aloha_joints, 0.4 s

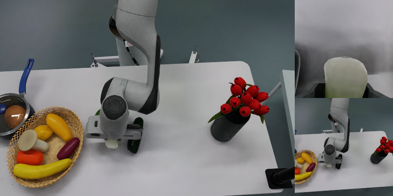R joints 38 45 -24 -103 17 143 34, 628 154 39, 3 -12 -99, 31 -94 13, 38. Camera 894 368 967, -45 -13 -88, -30 96 1
[0.665, 0.789, -0.426, -1.794, 0.293, 2.498, 0.586, 0.49]

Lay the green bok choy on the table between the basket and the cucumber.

[0.655, 0.807, -0.415, -1.789, 0.301, 2.518, 0.583, 0.82]
